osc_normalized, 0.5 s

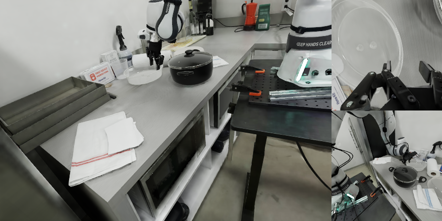R 676 -121 100, 31 -13 -94, -85 40 -34, 55. Camera 117 724 439, 46 -71 -54, -88 -44 -17

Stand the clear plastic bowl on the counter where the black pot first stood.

[0.000, -0.001, -0.001, 0.000, 0.000, 0.000, -0.24]
